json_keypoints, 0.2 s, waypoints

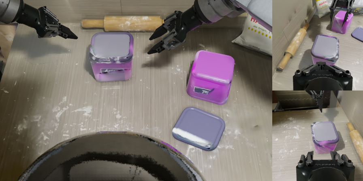R 623 -28 142, 5 69 -72, 100 -10 -2, 51. L 649 182 145, 17 -68 -71, -97 -25 1, 0. Camera -24 -19 845, 58 3 -82, 2 -100 -2
{"right": {"points": [616.3, -111.6, 228.5, 587.7, -25.0, 142.8, 658.0, -31.9, 141.5]}, "left": {"points": [628.5, 263.7, 230.7, 639.5, 179.4, 145.4, 658.8, 184.4, 145.3]}}

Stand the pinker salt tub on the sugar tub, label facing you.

{"right": {"points": [612.3, -141.0, 226.0, 581.7, -51.9, 143.0, 655.3, -58.4, 141.7]}, "left": {"points": [629.3, 264.1, 230.1, 639.6, 179.1, 145.4, 659.0, 184.0, 145.2]}}
